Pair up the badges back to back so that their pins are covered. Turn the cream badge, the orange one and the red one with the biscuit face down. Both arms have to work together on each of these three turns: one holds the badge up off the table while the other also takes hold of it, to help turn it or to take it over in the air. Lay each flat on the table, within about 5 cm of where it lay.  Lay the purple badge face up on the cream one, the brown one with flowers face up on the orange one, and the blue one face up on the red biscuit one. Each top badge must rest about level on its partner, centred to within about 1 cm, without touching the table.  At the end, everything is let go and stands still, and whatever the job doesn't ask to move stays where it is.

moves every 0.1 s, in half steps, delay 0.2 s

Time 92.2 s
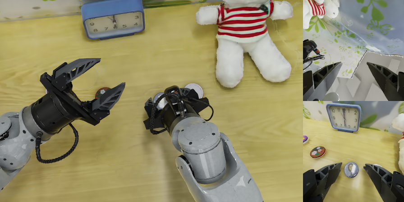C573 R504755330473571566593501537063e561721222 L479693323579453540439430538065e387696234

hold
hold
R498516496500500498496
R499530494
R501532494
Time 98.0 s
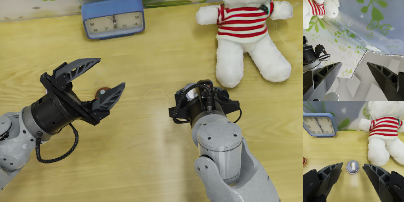C573 R523746332492571570599500511057e568719222 L479693323579453540439430538065e387696234

Re508498505
hold
hold
hold
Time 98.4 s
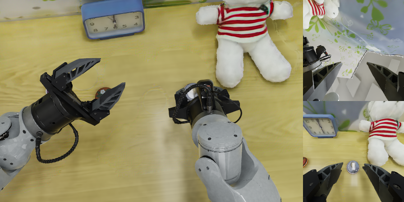C573 R523746332492571570599500512057e569719223 L479693323579453540439430538065e387696234

hold
hold
hold
hold
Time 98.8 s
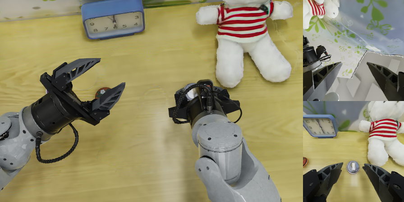C573 R523745332492571570599500512057e569719223 L479693323579453540439430538065e387696234

hold
hold
hold
hold
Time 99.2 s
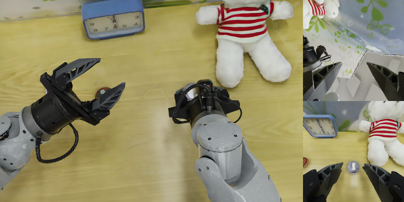C573 R523745332492571570599500512057e569719223 L479693323579453540439430538065e387696234

hold
hold
hold
hold
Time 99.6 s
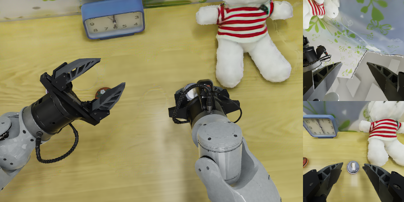C573 R523745332492571570599500512057e569719223 L479693323579453540439430538065e387696234

done
